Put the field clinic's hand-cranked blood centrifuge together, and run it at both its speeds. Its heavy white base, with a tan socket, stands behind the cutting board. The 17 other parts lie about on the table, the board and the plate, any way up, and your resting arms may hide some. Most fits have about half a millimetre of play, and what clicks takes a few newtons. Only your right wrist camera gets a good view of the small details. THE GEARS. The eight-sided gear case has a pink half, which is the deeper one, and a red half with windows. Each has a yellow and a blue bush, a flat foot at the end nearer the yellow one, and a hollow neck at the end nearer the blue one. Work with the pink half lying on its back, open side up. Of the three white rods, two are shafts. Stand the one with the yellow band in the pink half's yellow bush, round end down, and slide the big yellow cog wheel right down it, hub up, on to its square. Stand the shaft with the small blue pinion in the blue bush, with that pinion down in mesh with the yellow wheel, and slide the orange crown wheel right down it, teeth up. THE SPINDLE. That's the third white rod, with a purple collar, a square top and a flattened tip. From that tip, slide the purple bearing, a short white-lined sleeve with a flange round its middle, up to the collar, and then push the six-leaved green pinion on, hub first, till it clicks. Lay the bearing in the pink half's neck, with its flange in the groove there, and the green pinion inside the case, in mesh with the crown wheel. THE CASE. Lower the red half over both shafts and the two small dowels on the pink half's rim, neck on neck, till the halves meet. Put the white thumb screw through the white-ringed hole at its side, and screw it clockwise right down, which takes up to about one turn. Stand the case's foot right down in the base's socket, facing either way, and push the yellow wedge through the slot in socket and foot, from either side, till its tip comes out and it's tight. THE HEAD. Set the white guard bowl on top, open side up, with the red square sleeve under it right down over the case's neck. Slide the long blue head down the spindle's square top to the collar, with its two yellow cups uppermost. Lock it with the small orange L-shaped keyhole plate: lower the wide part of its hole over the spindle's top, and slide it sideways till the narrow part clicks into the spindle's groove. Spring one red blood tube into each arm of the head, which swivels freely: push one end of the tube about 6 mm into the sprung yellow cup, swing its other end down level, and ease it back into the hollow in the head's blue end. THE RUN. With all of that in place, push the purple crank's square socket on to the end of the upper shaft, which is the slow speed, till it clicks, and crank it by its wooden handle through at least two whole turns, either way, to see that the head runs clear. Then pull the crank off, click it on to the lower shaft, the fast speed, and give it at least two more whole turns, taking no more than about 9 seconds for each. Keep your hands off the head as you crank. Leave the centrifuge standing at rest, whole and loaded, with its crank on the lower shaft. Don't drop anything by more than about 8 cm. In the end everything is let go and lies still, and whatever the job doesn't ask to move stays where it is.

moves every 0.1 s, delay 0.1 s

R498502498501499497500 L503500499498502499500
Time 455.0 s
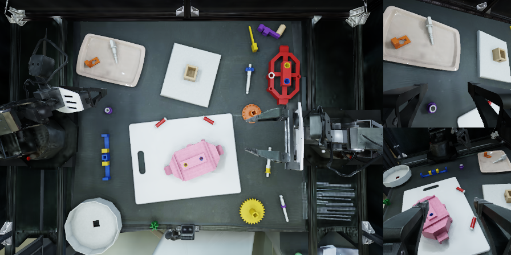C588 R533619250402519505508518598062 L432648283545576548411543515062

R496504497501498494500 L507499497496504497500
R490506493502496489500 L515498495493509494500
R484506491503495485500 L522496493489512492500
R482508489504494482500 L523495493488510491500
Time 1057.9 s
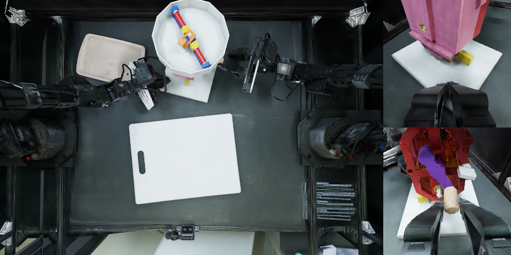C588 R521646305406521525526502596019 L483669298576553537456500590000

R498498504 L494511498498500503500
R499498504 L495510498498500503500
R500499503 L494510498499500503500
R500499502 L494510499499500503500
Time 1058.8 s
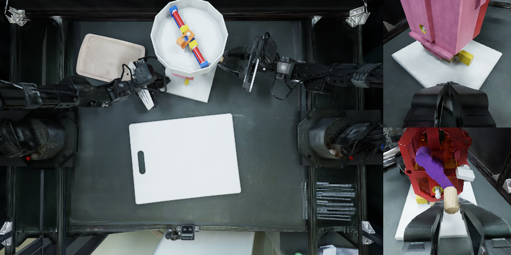C588 R521646306406520526526501596019 L483669298576553537456500590000

R499501497 L494512497499499503500
R498502494 L494513496498499503500
R498505490 L495512495499500503500
R497506485 L494513495498500504500
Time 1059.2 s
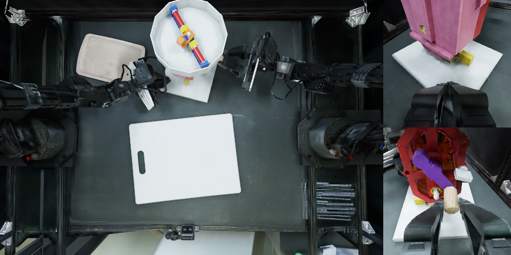C588 R521645306406519527528500596019 L483669298576552538455501589000

R496507481 L493513495498500504500
R495504478 L493513495498501504500
R495503475 L493513495499501504500
R494498473 L493514495499501505500
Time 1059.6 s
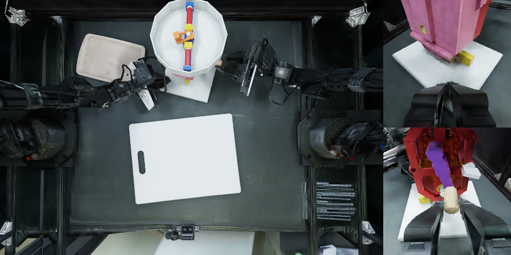C588 R520647303406520528529501596019 L483669298576552538455501589000

R494494472 L494513495498500504500
R493489469499497500490 L494513495498500505500
R493484471 L493513495498500505500
R495479479 L494513496498501504500
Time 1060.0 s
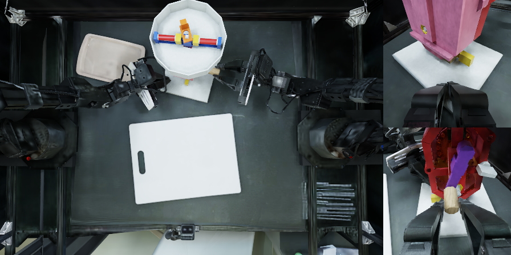C588 R518645295406521527528501596019 L483669298576552538455501589000

R497477484 L494513495498501504500
R499476489 L494513496498501504500
R500475493 L494513495498500504500
R501476498 L494513496498500504500
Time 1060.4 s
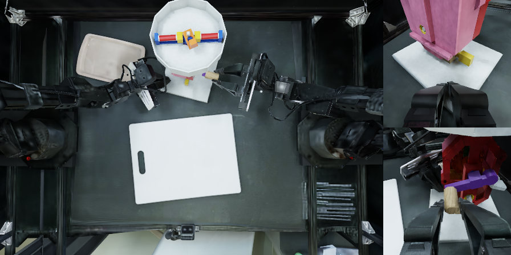C588 R517637291406521526527501596019 L483669298576552538455501589000

R502475503 L494513495498500504500
R502477509 L494513495498501504500
R503478513 L494513496498501504500
R504481516 L493513496498501504500
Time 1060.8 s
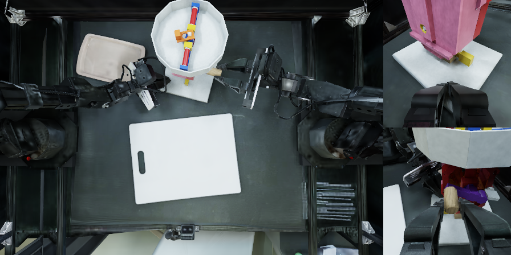C588 R517631292406521526527502596019 L483669298576552538455501589000

R505483519 L493513496498500504500
R506487524 L493513496498500504500
R506491525 L493513496498500504500
R507498526 L493513496498500504500
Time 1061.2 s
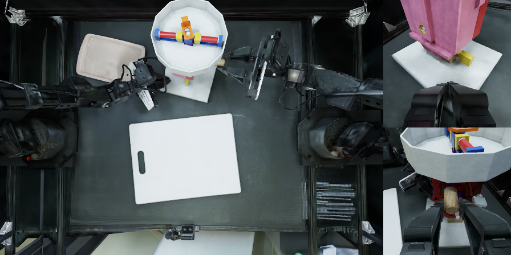C588 R519627298405521525526502597019 L483669298577552538456501590000

R506503524 L493513496498500504500
R505508521 L493513496498500504500
R504511518 L493513496498500504500
R503515515 L493513496498500504500
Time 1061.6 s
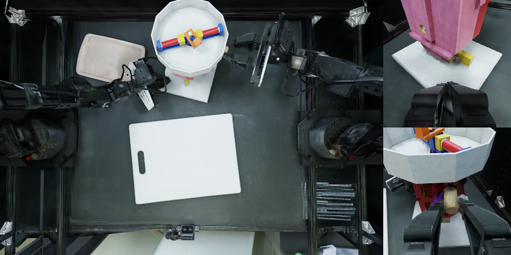C588 R521628306406520526527501596019 L483669298577552538456501590000

R502518512 L493513496498500504500
R501520509 L493513496498500504500
R500521505 L493513496498500504500
R499521501 L493513496498500504500
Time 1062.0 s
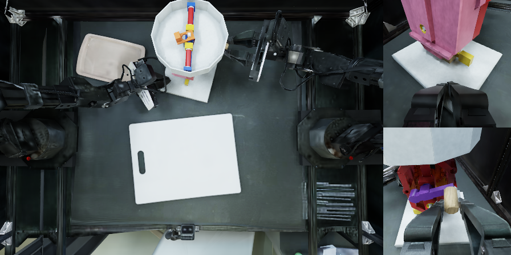C588 R522635311406521526527501596019 L483669298577552538456501590000

R499522497 L493513496498500504500
R498522492 L493513496498500504500
R498521488 L493513496498500504500
R497519484 L493513496498500504500
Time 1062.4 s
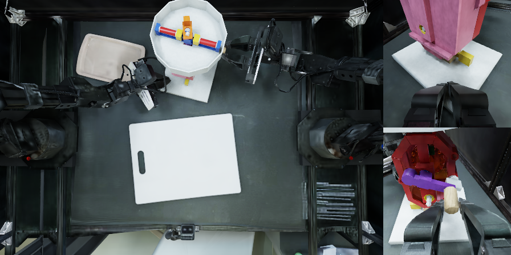C588 R522642310405520526526500597019 L483669298577552538456501590000

R496517481 L493513496498500504500
R495515477 L493513496498500504500
R494511474 L493513496498500504500
R494506472 L493513496498500504500
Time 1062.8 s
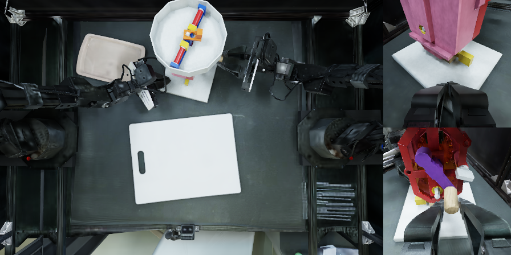C588 R521646306406519527528500596019 L483669298577552538456501590000

R493502469 L493513496498500504500
R493496470 L493513496498500504500
R493491470 L493513496498500504500
R492486468500496500490 L493513496498500504500
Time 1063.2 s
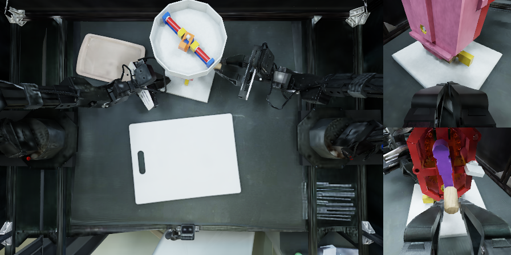C588 R519647300406521529530502595019 L483669298577552538456501590000

R494480475 L493513496498500504500
R497478484 L493513496498500504500
R498475487 L493513496498500504500
R500475493 L493513496498500504500
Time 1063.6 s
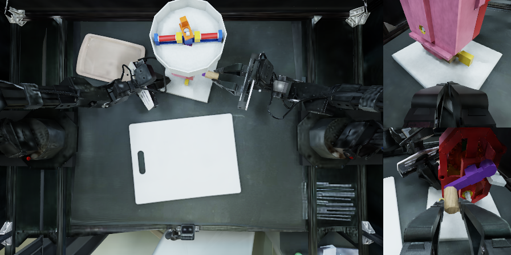C588 R517640292406521526527501596019 L483669298577552538456501590000

R501474497 L493513496498500504500
R502476502 L493513496498500504500
R501475507 L493513496498500504500
R503477513 L493513496498500504500
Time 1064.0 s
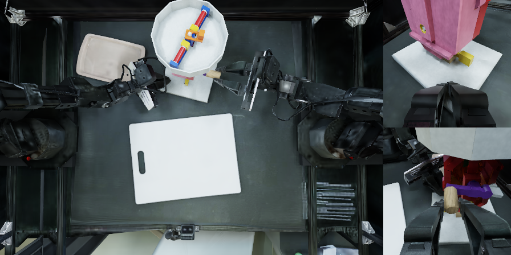C588 R517633291406521526526502596019 L483669298577552538456501590000

R504479515 L493513496498500504500
R505484519 L493513496498500504500
R505486522 L493513496498500504500
R506492524 L493513496498500504500
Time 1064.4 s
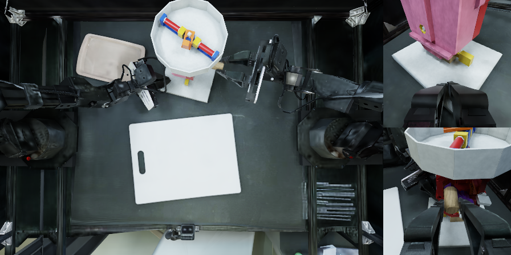C588 R518628296405520525526502597019 L483669298577552538456501590000

R507496524 L493513496498500504500
R506502524 L493513496498500504500
R505507523 L493513496498500504500
R505511520 L493513496498500504500
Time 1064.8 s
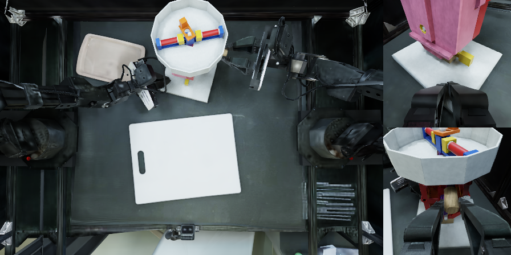C588 R521627304405520526526501596019 L483669298577552538456501590000

R504514517 L493513496498500504500
R502517513 L493513496498500504500
R502520510 L493513496498500504500
R501521506 L493513496498500504500
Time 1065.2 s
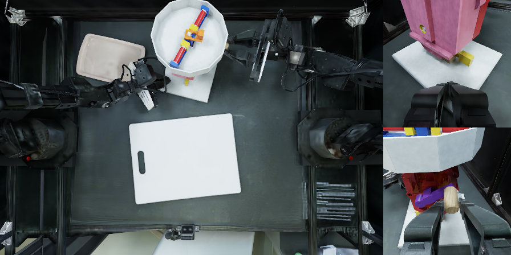C588 R522632310406520526527501596019 L483669298577552538456501590000

R500521502 L493513496498500504500
R499521498 L493513496498500504500
R499523494 L493513496498500504500
R498522488 L493513496498500504500
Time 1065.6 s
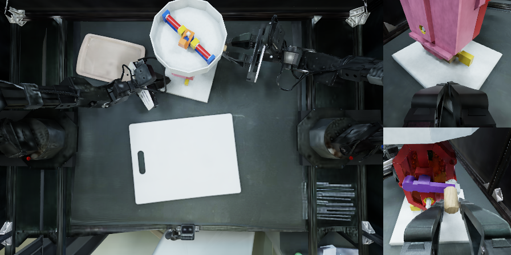C588 R522640311405519525526500597019 L483669298577552538456501590000

R497522485 L493513496498500504500
R496518481 L493513496498500504500
R496516478 L493513496498500504500
R494513474 L493513496498500504500
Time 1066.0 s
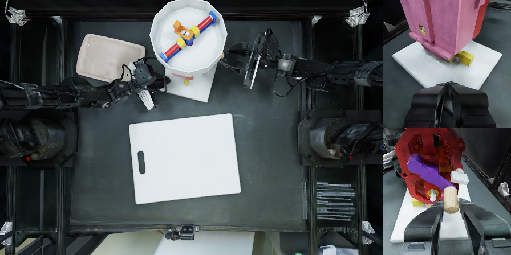C588 R521645307406519527527500596019 L483669298577552538456501590000

R494507474 L493513496498500504500
R495505478 L493513496498500504500
R496502479 L493513496498500504500
R497498482 L493513496498500504500
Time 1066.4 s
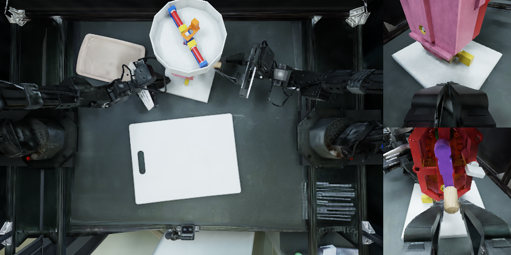C588 R520647302406520528528501596019 L483669298577552538456501590000

R496498480 L493513496498500504500
R495497480 L493513496498500504500
R495496479500497499490 L493513496498500504500
R496495481500497499490 L493513496498500504500
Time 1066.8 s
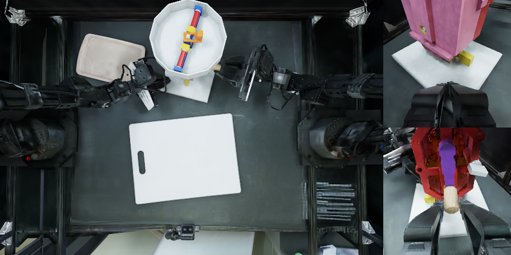C588 R519647299406520528529502596019 L483669298577552538456501590000

R498496490 L493513496498500504500
R500499496 L493513496498500504500
R501500498 L493513496498500504500
R500499498 L493513496498500504500
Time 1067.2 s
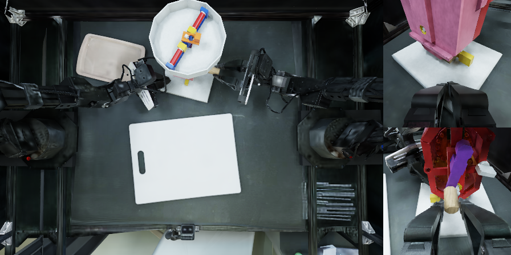C588 R518646297406521527528501596019 L483669298577552538456501590000

R500499497 L493513496498500504500
R500499498 L493513496498500504500
R500499498 L493513496498500504500
R500499497 L493513496498500504500
R500499498 L493513496498500504500
R500499498 L493513496498500504500
R500499498 L493513496498500504500
R500499498 L493513496498500504500
R500499498 L493513496498500504500
R500499498 L493513496498500504500
R499499497 L493513496498500504500
R499499497 L493513496498500504500
R500499498 L493511496498500504500
R500499498 L493508496498500504500
R500499498500499501517 L493501496499500503500
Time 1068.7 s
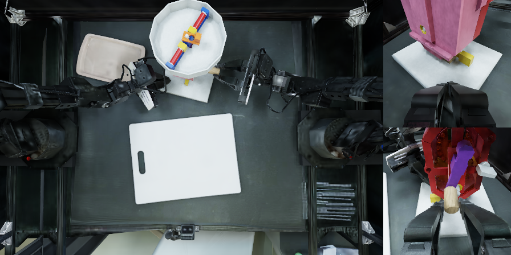C588 R518646297406521527527501596019 L483669298577552538456501590000

R500499499500500501517 L494496496499500502500
R500500499500500500522 L496490496500500500500
R500502500499500499510 L499486497501500498500
R499497502495500501505 L503486496502497497500
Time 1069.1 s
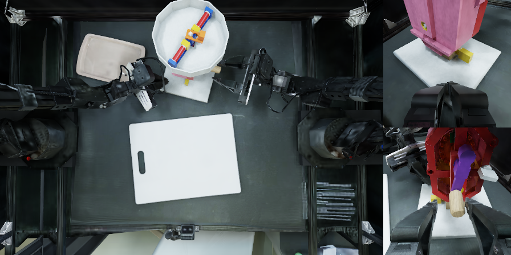C588 R518646297406520526527501596041 L481668297576554537455501589000

R497492504492500503500 L505490495502495497500
R495486508489500505500 L508493492502492497500
R495481510488500506500 L509495491502491496500
R494480510489500506500 L510497491502490496500
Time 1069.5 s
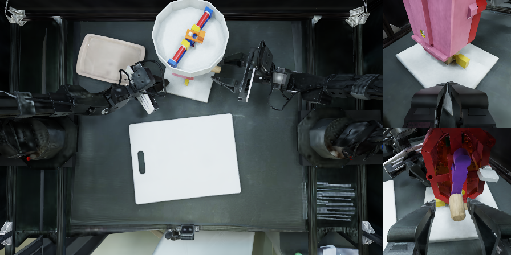C588 R517644298405520523526513596042 L483666295574551543449500586000

R494482509490500505500 L511498492502490496500
R494485507492500504500 L512498493503490496500
R495487506495500503500 L512498493502490496500
R497491504498500502500 L512497493502490496500
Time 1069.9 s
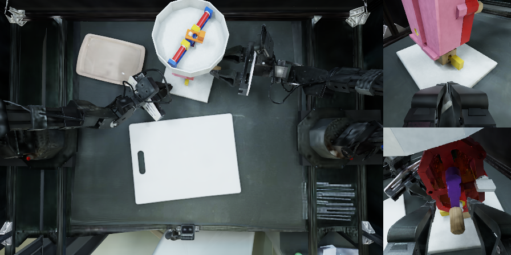C588 R515639300404518521525528593042 L485666291570548553440500580000

R499494503 L512498493502490497500
R500495503 L512498492503490497500
R500496502 L513498491502490496500
R500495502 L512497491502490496500
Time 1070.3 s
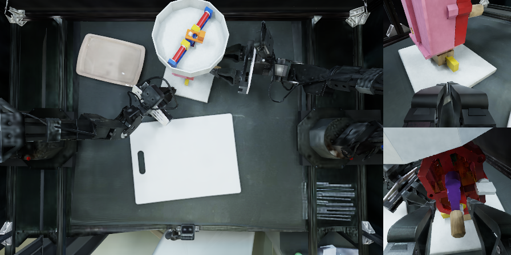C588 R515638301404517520524529592042 L488667289564544563430499572000

R500495502 L512497492502490496500
R500495502 L512497491503490496500
R500495502 L513497491503490496500
R500495502 L512498493502491497500
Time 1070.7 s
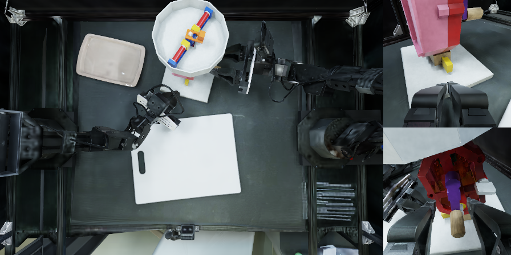C588 R515639301404517520524529592042 L491667286557540571422500563000

R500495502 L511499496502493497500
R500495502 L509500500501495498500
R500495502 L508500503501497498500
R500497502 L508500505
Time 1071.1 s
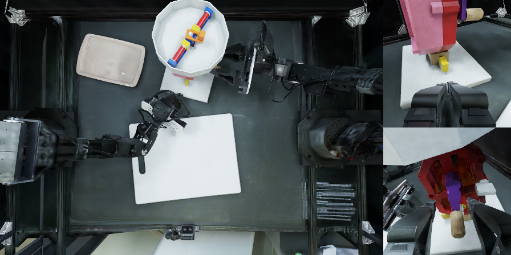C588 R515638301403517520524529593042 L493668285552538576417500556000

R500497502 L507500507
R500497502 L506499508
R500497502 L506499509
R500497502 L506500509
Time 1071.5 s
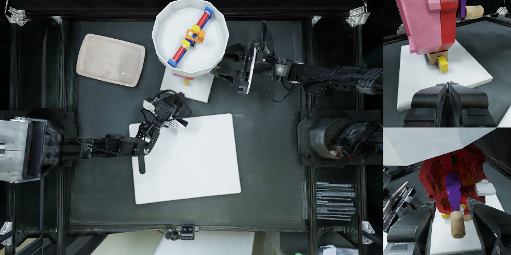C588 R515638301403517520524529593042 L494669286552538577417500556000

R500497502 L505499507
R500497502 L504499505
R500497502 L503499504
R500497502 L503499504
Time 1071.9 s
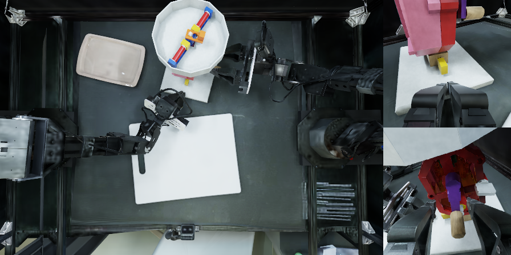C588 R515638301403517520524529593042 L495669286552537577418500557000

R500497502 L503499504
R500498502 L503499504
L503499504
L501500505
L500499504
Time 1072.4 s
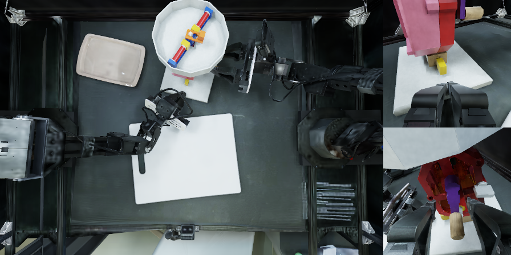C588 R515637301403516520524529593042 L496669286553537576418501557000

L500500505
hold
hold
hold
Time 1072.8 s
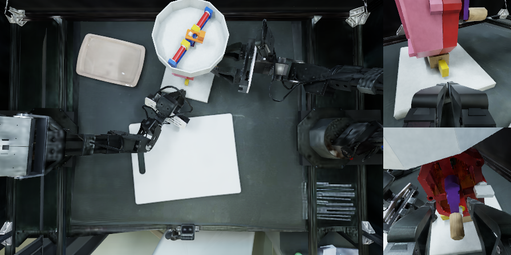C588 R515637301403516520524529593042 L496669288552537577417501556000

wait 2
L501499501
L502499503
L502500505
L502499507
L502500507
L502501507
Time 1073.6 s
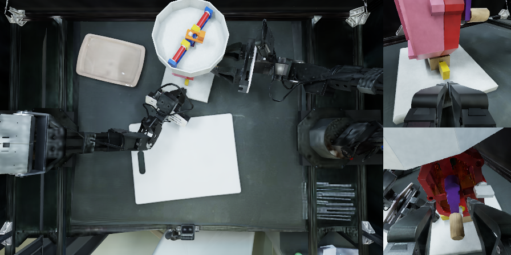C588 R515637301403516520524529593042 L496669290552537577417501556000

L502500507
L502500507
L502501507
L502500505
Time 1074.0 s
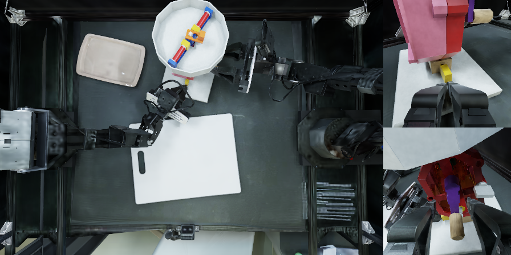C588 R515637301403516520524529593042 L497669292552537577417501556000

L501501505
L501500505
L501500505
L501500505
L501500505
L500501505
L501500505
L501500505
L500501505
L501500505
L500501505
L501500505
L501500505
L501500505
L500501505
L500501505
L501501506
L502500507
L502501510
L502500513
L502500513
L501500513
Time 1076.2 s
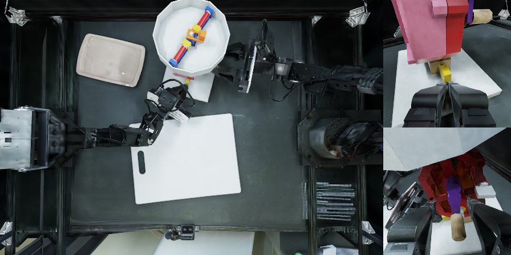C588 R515637301403516520524529593042 L497669292553537576418501557000

R499500501503500500500 L501500512
R498501502506500499500 L500500512
R494501504508501499500 L499500511
R491502504508500499500 L499501510
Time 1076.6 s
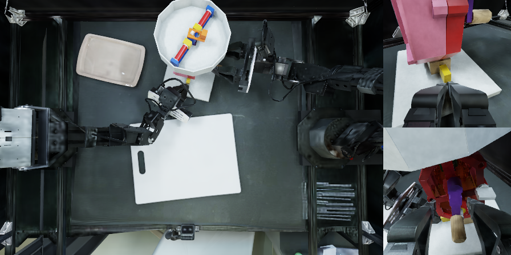C588 R514637302404516522525524594042 L498669293554537576418502557000

R490504502504500499500 L498502506
R490505500 L497502503
R493505498 L497502504
R495505498 L496505502
